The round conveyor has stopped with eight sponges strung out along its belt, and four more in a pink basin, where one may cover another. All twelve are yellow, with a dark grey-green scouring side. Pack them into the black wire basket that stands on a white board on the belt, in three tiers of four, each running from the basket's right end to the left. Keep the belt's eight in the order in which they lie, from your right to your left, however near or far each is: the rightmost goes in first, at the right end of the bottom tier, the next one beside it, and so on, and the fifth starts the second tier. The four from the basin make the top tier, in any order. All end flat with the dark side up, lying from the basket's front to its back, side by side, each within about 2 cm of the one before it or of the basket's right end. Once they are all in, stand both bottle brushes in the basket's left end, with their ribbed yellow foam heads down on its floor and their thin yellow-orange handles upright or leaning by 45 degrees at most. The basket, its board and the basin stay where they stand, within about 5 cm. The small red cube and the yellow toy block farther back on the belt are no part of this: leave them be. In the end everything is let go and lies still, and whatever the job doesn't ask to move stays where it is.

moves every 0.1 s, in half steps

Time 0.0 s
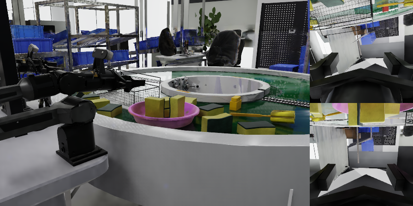C514 R482534460574509567433498574086 L387537565583512554448483584086

R506500499494502504500
R514500499491506511500
R532502497480512522500
R548492496474518528500
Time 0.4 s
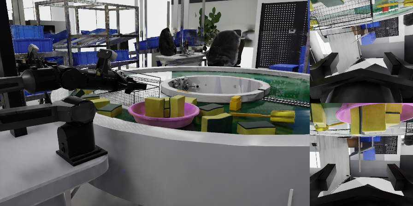C514 R484537460574519565434498575086 L387537565583512554448483584086

R566490492470524531500
R576494492469528533500
R585500487466530529500
R593502482464532527500
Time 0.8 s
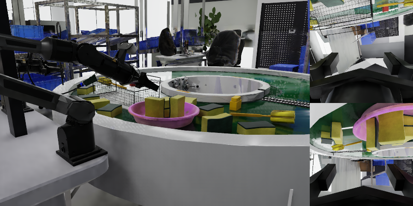C514 R496538458574549545447502585086 L387537565583512554448483584086

R604502475461536519500
R612500470461538515500
R626496469462536505500
R634492469464536499500
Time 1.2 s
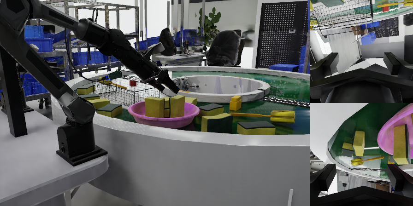C514 R514542455574565518463517591086 L387537565583512554448483584086

R650488473469534491500
R661478476473534484500
R667480486484528479500
R670480492492524477500
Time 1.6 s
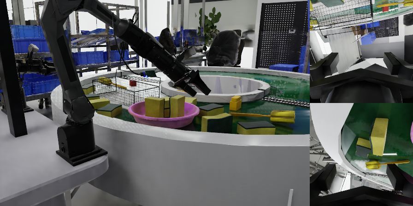C514 R540545457577564500476528593086 L387537565583512554448483584086

R666494498508520479500
R663500504521516482500
R646510500531514489500
R636512492538514493500
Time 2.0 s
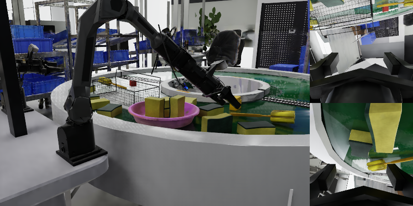C514 R564557462576565506480514597086 L387537565583512554448483584086

R603496483529514491500
R576474477521514488500
R548448474509512485500
R532428473502512482500
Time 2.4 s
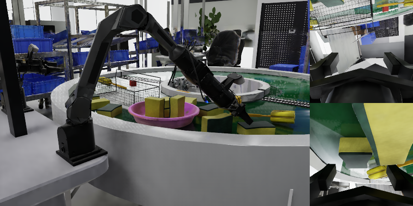C514 R573566464572568514482500598086 L387537565583512554448483584086

R524420470498512480500
R521418468496512480500
R521418468496512480500
R521418468496512480500
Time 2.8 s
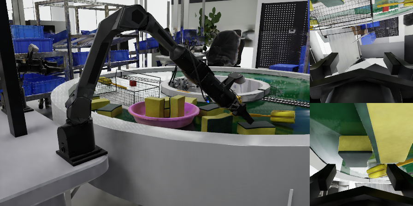C514 R574564463573567514482500598086 L387537565583512554448483584086

R519426468496512482500
R514442475497510486500
R507466483497506492500
R501486492
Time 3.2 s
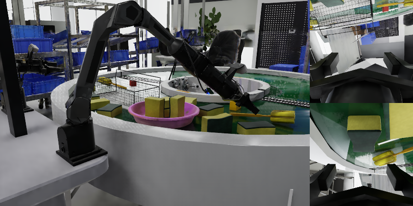C514 R576556460578562510487502599086 L387537565583512554448483584086

R500496496
R500502500
hold
hold
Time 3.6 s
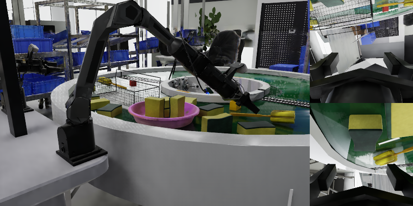C514 R576556460578561509487502599086 L387537565583512554448483584086

R510516505
R521532508500498504500
R554560516
R578584519501496506500
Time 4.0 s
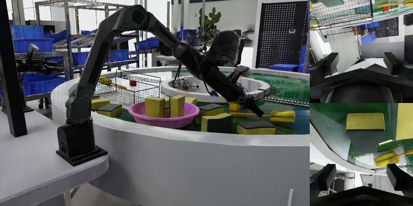C514 R580558460578561509487502599086 L387537565583512554448483584086

R586584525504494504500
R581574529504492502500
R558546525504494500500
R540524523504494498500
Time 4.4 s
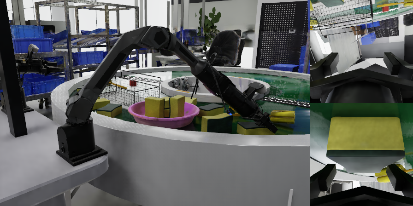C514 R594573464577563510486501599086 L387537565583512554448483584086

R519506516504496500500
R509496513504496500500
R503492510
R501490510
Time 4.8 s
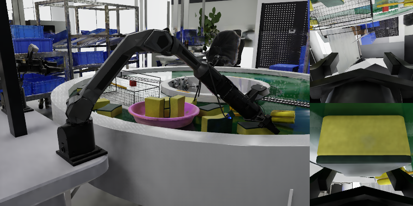C514 R596574464577563510486501599086 L387537565583512554448483584086

R501490510
R501490510
R503492508504498498460
R501492506504498498460
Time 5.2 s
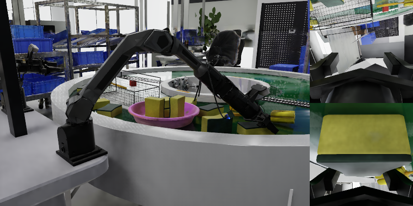C514 R596574464577563511486501599062 L387537565583512554448483584086

R501492506502498498465
R500496504502498498484
R500496504500498500487
R500496502500500500487
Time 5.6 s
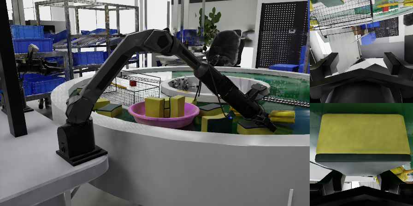C514 R596574465577562512484500599050 L387537565583512554448483584086

R500498500500500500487
R498490500
R496482502502500498490
R497466506
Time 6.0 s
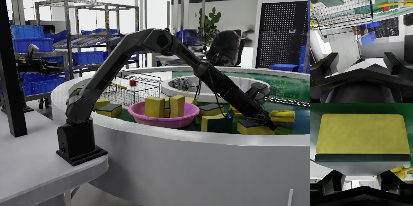C514 R596572465578562512484500599050 L387537565583512554448483584086

R495456510502498496490
R494448545496500496490
R497444579488504497490
R480438616484502495490
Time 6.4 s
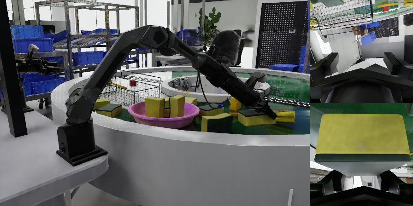C514 R597564468580560509487502599050 L387537565583512554448483584086

R462432642484498495490
R442436645484494495490
R431434638485492493490
R419436631487490493490
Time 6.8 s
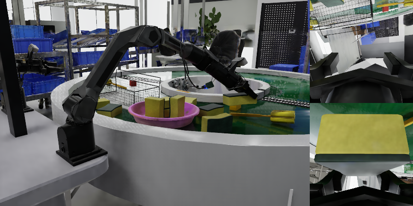C514 R589554492581559506485511598050 L387537565583512554448483584086

R414436622487490493490
R405438616487488493490
R399440613487488493490
R389444608487486493490
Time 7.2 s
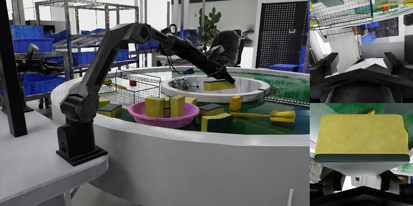C514 R571543515582557508479516596050 L387537565583512554448483584086

R384448602487484493490
R378452595485482493490
R377454591485480493490
R373460585483480493490
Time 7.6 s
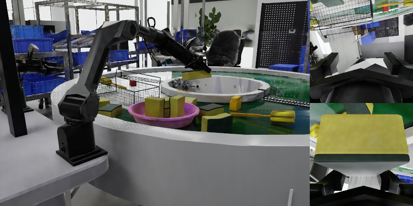C514 R550536531581557514470520593050 L387537565583512554448483584086

R368464581483478491490
R364470576483476491490
R362476572481476490490
R361482570481474490490
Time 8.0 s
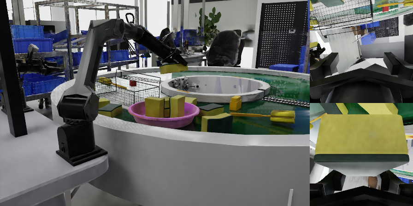C514 R526532545580557521458526587050 L387537565583512554448483584086

R359490568479474490490
R361504568479472488490
R363516570477472486490
R383544568475474484490
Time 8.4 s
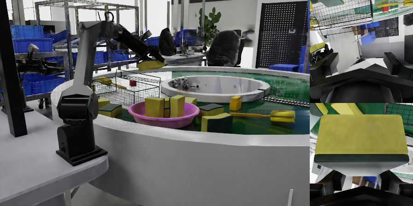C514 R502531556576557530445532577050 L387537565583512554448483584086

R401564569473476484490
R442562549479484484490
R473552532483490485490
R497530512489496487490
